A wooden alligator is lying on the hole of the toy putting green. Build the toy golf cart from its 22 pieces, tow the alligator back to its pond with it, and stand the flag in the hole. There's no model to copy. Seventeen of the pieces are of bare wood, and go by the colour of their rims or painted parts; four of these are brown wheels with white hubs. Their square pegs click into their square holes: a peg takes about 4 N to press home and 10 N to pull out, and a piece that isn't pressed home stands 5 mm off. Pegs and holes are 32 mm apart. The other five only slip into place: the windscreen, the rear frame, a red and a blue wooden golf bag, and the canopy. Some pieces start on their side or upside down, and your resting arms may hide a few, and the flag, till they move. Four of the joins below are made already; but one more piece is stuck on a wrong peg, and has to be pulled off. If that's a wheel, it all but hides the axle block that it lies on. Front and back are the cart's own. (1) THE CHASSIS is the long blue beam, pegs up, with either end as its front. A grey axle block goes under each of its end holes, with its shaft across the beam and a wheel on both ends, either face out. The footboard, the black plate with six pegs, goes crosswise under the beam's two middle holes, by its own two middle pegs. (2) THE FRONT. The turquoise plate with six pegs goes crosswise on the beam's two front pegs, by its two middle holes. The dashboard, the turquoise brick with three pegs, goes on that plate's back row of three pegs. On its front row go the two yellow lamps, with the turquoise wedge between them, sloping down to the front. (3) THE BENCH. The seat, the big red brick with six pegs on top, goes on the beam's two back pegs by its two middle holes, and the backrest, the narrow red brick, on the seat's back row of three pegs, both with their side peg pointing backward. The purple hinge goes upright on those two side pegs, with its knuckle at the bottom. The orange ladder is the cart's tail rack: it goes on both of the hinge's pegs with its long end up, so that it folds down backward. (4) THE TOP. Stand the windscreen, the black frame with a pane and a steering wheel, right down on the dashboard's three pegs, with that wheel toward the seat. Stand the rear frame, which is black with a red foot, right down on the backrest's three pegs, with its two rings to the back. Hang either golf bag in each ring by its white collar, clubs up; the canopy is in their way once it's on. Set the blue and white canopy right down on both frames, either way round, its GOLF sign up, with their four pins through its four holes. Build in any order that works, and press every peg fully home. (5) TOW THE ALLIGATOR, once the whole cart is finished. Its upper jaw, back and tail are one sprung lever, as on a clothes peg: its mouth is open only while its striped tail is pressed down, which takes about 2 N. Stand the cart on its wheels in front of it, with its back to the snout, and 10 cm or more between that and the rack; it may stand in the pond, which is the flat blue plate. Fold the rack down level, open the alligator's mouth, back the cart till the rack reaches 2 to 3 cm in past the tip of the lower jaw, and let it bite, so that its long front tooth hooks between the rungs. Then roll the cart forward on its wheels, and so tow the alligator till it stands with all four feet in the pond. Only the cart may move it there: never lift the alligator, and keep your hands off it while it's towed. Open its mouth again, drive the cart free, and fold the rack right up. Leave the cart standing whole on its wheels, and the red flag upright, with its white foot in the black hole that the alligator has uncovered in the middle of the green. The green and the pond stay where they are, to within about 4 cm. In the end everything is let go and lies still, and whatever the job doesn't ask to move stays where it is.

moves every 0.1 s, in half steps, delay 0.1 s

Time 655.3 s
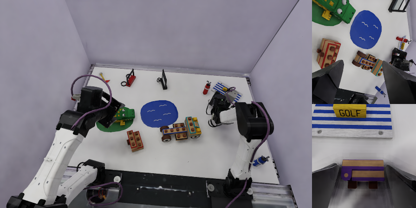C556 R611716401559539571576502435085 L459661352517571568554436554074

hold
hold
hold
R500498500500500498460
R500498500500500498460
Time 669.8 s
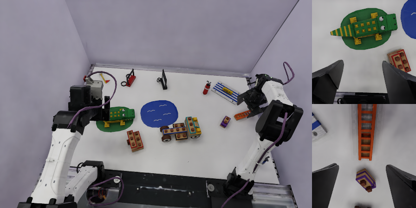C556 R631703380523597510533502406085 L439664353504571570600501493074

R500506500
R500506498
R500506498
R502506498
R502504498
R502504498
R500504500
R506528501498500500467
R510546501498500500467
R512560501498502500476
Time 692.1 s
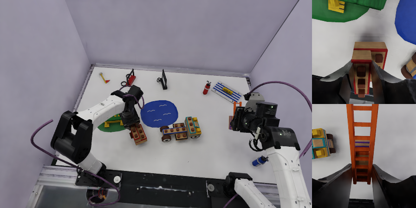C556 R588664343502570571600497500031 L473701355500599514591494540031

R438502540518490458490 L561458536462480456490
R451500545523500454490 L563454537463478454490
R457498548525502454490 L563454537461478454490
R457494550527502453490 L563454535461478452490
R454492552529502453490 L563452533459476451490
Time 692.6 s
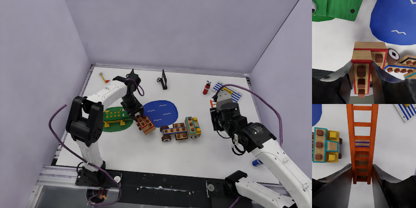C556 R570666349506562578594470516031 L481698366520598497582484554031

R453490549529498453490 L563448533459476451490
R451488549529496451490 L565444533459476449490
R451486547529494449490 L565440535459476449490
R449486549529492449490 L565438535457474447490
R447486547527492449490 L565436535457474447490
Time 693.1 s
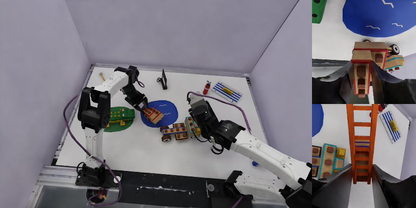C556 R555667357512548587580444520031 L490695376542590484570480568031

R447484547527492449490 L563434535457474447490
R443482544527490449490 L563432537455474447490
R439480544527488449490 L562428539455472445490
R437478544529488449490 L562426543455472445490
R437480544527488449490 L560424542453472445490
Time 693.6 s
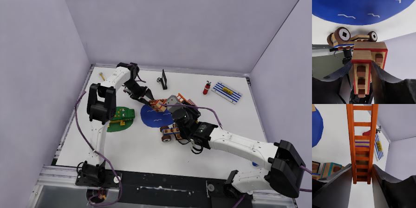C556 R540668365512532594557421520031 L499692385562574476555481581031

R435480542527488449490 L560420546456472443490
R436480540527488449490 L558418546454470443490
R432476539527486451490 L555414548454470441490
R430472539527486453490 L555412554456470441490
R453468529522490466490 L542418545469478449490
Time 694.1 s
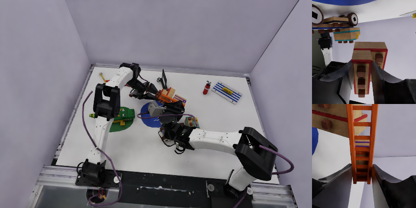C556 R528671372508519598530406515031 L507689392578556473539490592031

R449462529521490472490 L540418544473482451490
R439458528518484478490 L538416540477484451490
R437464530518484478490 L538418542479484452490
R451474523514486481490 L529428531482490456490
R465476525512490485490 L521434514488496465490
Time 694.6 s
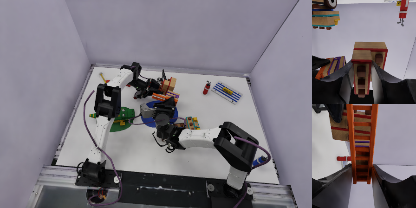C556 R519670377505508600509401507031 L512687402589540480522501598031

R473474527509492489490 L516426504495502467490
R475474530509492493490 L512430497499504472490
R479480530507492495490 L511434491499506474490
R483486530505494494490 L509434489499506474490
R485486531505494494490 L507438489501506476490
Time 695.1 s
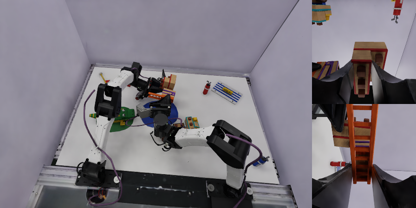C556 R515668379501504600503400504031 L514685404592535481520502598031

R487486533505496494490 L505444488500506480490
R489486529505496494490 L501450490502504484490
R492488523504496496490 L499456494503504486490
R492488517 L498466496503502490490
R494486515 L498484498
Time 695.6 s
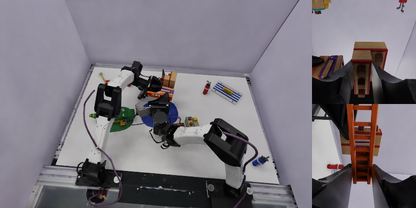C556 R514668382500503600499400503031 L514678402594527479522500598031

R494488515
R497490514 L500508502
R497490512 L500510502
R497494508 L500510502
R498496504 L500510502
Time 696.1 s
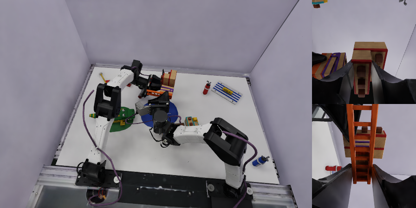C556 R513667383499502600499400502031 L514677402594525479522499597031

L500510502
L500510502
L498508502
L500508502
L500508502
R499502506502500500490 L500508502
R497504510504500500490 L500508502
R497504512 L500508502
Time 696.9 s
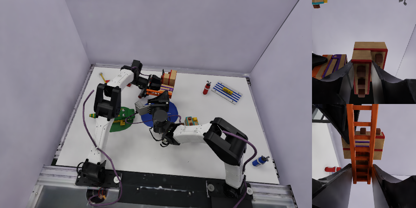C556 R513667384499502600500400502031 L514677402594525479522499597031

R497500508 L500508502
R498494502 L498508500
R496490500 L498508500
R496492500 L500508500
R496494500 L500504502
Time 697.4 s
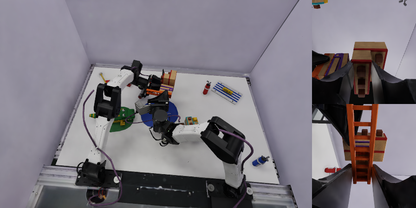C556 R513668385499501600499400501031 L514677402594526479522499597031

R498496500
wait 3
R496502498
R494504495
R494504495
R498504498
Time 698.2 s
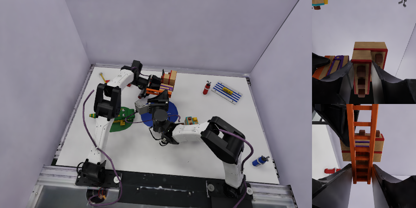C556 R513667385499500600500400500031 L514677402594526479522499598031

R498506498
R498506498
R498506498
R498504498
R498504498
hold
L500504500
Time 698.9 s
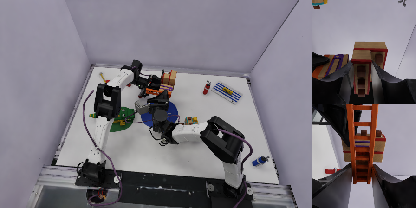C556 R512668385498500600500400500031 L514677402594526479522499598031

L500504500
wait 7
R506500503
R512500505
R510500505
R510500503
R510500503
R510500503
R510500503
R510500505
R508500503
R506500501
R504500500
R504500500
R504502498
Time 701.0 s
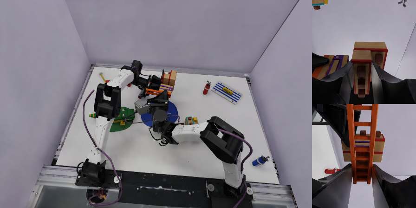C556 R512668385499500600500400500031 L514677402594526479522500598031

hold
hold
R500494500
R500494500
R500494500
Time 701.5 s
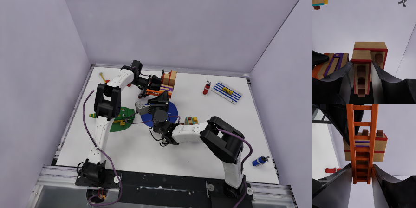C556 R513669385499501600499400501031 L514677402594526479522500598031

R498492500
R498492500500498504490
R500492500
R500492500
R500494500
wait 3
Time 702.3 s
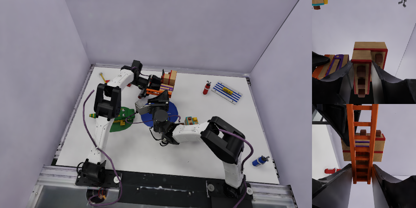C556 R513668385498500600500400500031 L514677402594526479522500598031

hold
hold
hold
hold
hold
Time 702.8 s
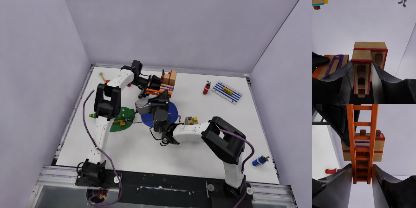C556 R513668385498501600501400501031 L514677402594526479522500598031

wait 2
R504500502
R508500505502502500490
R511498507
R513498509502504500490
R513498507
R513498507
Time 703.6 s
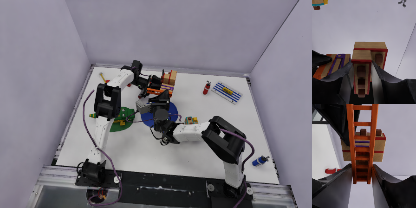C556 R514668386498501600501400501031 L514678402594526479522499598031

R510500505
R510500503
R510500501
R510498501
R510498501
R510500501
R508498501
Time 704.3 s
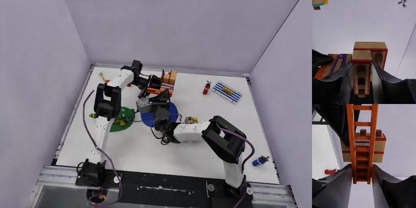C556 R514668387497501600501400501031 L514678402594526479522499598031

R508498501
R508498501
R508498501
R508498501
R506500501
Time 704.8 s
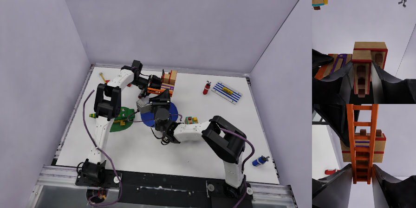C556 R514668387498501600501400501031 L515678402594526479522499597031

R504498500
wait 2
R508498505500506500490 L503498494500502500490
R511500511500506500490 L505496490500504498490
R520498520500508500490 L508492481500506496490
R527498527500510500490 L511490475501508494490
R537496534502512500490 L513486467501512492490
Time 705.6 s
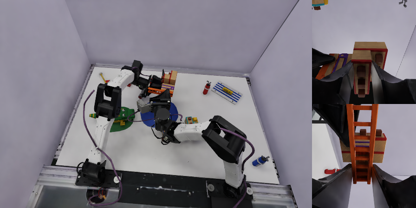C556 R515668387498501600501400501031 L515678402594526478523499597031

R544496543502514500490 L518482460501514490490
R544496543502514502490 L516482461503514490490
R542496543502514502490 L516482463503512490490
R538496538502514502490 L513482467503512490490
R536496538502512502490 L511484467501512490490
R527498531500510502490 L508488477501508492490
R520498524500508502490 L504490484501506494490
R512498519500506502490 L501494490500504496490
R512498519500506500490 L501494490
R508498517 L499494494500502496490
R505500513500504500490 L496496498500502498490
R501500508 L494498501500500500490
R498500504500502500490 L494500503
R494500499 L493500507500498500490
R494500501 L495500506
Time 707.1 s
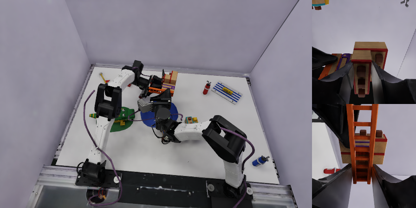C556 R516668388499500600500400500031 L516677401594526478524499597031

R494500501 L496500504
R494500501 L496502504
R494500501 L496502504
R494500501 L496500504
R494500501 L496502504
R494500501 L496502504
R496500502 L496502504
R496502502 L496502504
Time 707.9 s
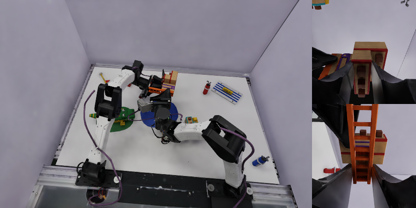C556 R516668388500500600500400500031 L516677401594526478524499597031

R496502502 L498502502
R496502502
hold
hold
hold
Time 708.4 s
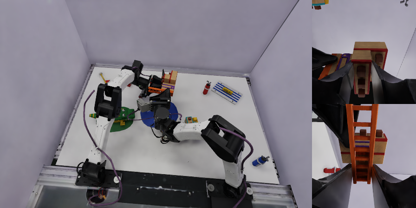C556 R515668388501500600500400500031 L515677402594526478523499597031

R500500500500498500523
R502500500500500500523
R502500500500500500522
R498504502
R487506472498494498500
R480508444498494498500
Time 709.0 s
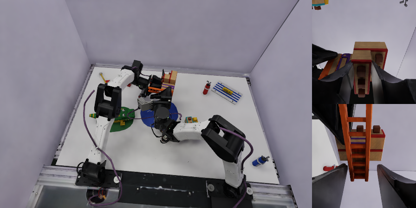C556 R517667388504499600502400499053 L515677402594526478523499597031

R480510440496494496500
R509506433490494497500
R545494438484496498500
R576484444478500502500
R584484446474502503500 L501502490508506505490
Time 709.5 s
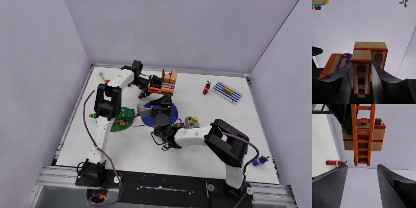C556 R519665377504503600502400503053 L515678402594526478523499597031

R587504453470502501500 L502502482515510510490
R589528453464502496500 L503502474520516516490
R572546465467500491500 L503496474521514512490
R570548463465500490500 L501492470523516514490
R572548461463498492500 L500496464522516516490
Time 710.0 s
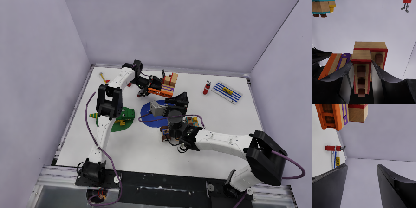C556 R534657371509513599508401512053 L514680400591534476527495596031

R583544454461496492500 L502494462526520519490
R570540461464496494500 L506492466523518514490
R569544457464496494500 L508494465525520515490
R569552457460496494500 L506498462522520516490
R579552452456496493500 L504502462524520519490
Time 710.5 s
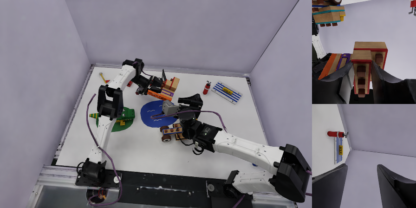C556 R548655365511525596510403524053 L514680396585546473536487592031

R567546457462496494500 L505498468522518516490
R567542455462496496500 L503496468522518516490
R567544453460496496500 L504488466526520517490
R578538450458496498500 L504486464528522517490
R563530456466496500500 L503480468525518515490
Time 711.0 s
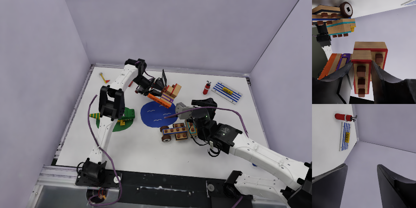C556 R563656359515539591510408538053 L514684392576558471546484587031

R559524456466496502500 L503474468527520515490
R559528454464494502500 L501468468531520515490
R570528449460496502500 L500464464535522516490
R557526454466496502500 L499460468529518513490
R553524451464494500500 L500456466531518513490
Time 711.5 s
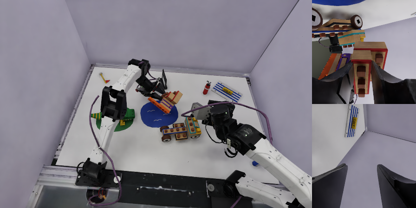C556 R579653354518549585516413547053 L514687388566569470556481581031

R555528451460492500500 L498456466531520513490
R566528447456492499500 L496462461532522517490
R551526451464490500500 L497464468529520513490
R516530461470486501500 L496466459532522519490
R489536475476482501500 L495468455538526524490
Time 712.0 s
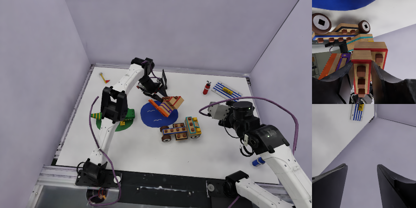C556 R592651348521559578519419556053 L515686384557577473564478573031

R482536482478484502500 L493470451543530529490
R485532486482488502500 L497468451549532529490
R487528487484490502500 L495470455551534529490
R487526489486492503500 L492474459551532531490
R491522491488492501500 L489478467553532532490
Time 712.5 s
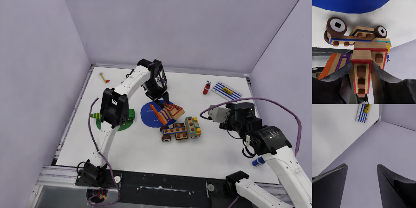C556 R591654346517564575516423562053 L515686373537591479580480557031

R493516493492496501500 L489480471553532532490
R496510496 L489480473553532532490
R498506498 L489478475553532532490
L488476477553532532490
L488476479555532532490
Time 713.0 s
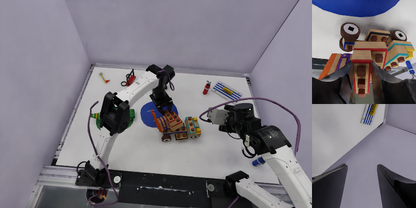C556 R590656345515567573515425565053 L515688364516599494592488537031

L488474481555532530490
L486474484553530530490
L486470499546522521490
L489476511539516514490
L488482519533510509490
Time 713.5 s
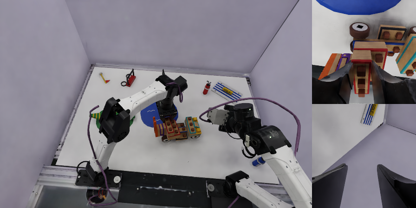C556 R590656345515567573515425565053 L516689355501599511598497519031

L488486521529510509490
L490484519527510507490
L494482515526510505490
L497486512525510507490
L497488512523510506490
